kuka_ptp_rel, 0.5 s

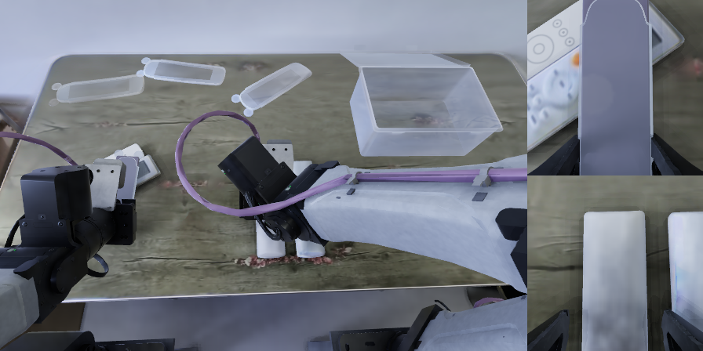R joints 45 94 41 -12 20 41, 274 -38 33, 51 3 -86, 0 -100 -4, 62. L joints -1 62 12 -2 -4 4, 251 236 38, 62 5 -78, -3 -100 -9, 42. Camera 34 0 557, 47 -5 -88, -4 -100 3

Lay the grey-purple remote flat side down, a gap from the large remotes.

R: PTP_REL {A1 -8.70, A2 -13.32, A3 -6.12, A4 4.49, A5 -17.14, A6 0.41}
R: GRIP(79.6)
L: PTP_REL {A1 1.95, A2 -4.14, A3 6.39, A4 -11.26, A5 17.03, A6 -9.75}
L: GRIP(29.0)
